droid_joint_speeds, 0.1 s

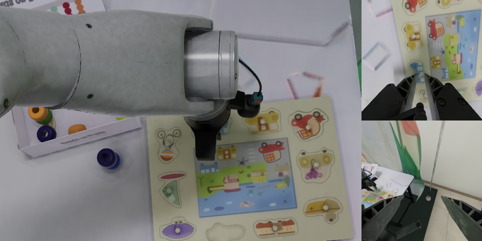R joints 11 34 -11 -120 66 33 31, 354 -396 328, 75 31 -58, 38 -92 0, 78. L joints -8 -79 55 -87 -74 34 -20, 379 75 28, 0 0 -100, -100 0 0, 16. Camera 154 6 858, 27 13 -95, 4 -99 -12

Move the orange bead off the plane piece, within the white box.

[0.00, 0.00, 0.00, 0.00, 0.00, 0.00, 0.00, 0.00, -0.48, 0.06, 0.16, -0.36, 0.55, -0.33, -0.42, 0.79]
